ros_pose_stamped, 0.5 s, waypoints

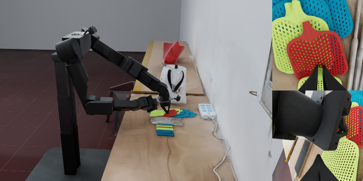R 514 0 77, 46 80 -37, 36 -56 -75, 0. L 592 13 22, 20 -2 -98, -7 -100 1, 8. Camera 573 -1763 821, -10 93 -34, 99 11 0
right_pose: {position: {x: 0.5138, y: -0.0002, z: 0.0775}, orientation: {x: -0.827, y: -0.044, z: -0.305, w: 0.470}}
right_gripper: {position: 0.0000}
left_pose: {position: {x: 0.5923, y: 0.0125, z: 0.0223}, orientation: {x: 0.994, y: -0.034, z: 0.099, w: 0.008}}
left_gripper: {position: 0.0083}

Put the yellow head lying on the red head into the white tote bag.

right_pose: {position: {x: 0.5131, y: -0.0001, z: 0.0769}, orientation: {x: -0.828, y: -0.045, z: -0.301, w: 0.471}}
left_pose: {position: {x: 0.5913, y: 0.0109, z: 0.0459}, orientation: {x: 0.994, y: -0.034, z: 0.101, w: 0.004}}
left_gripper: {position: 0.0031}
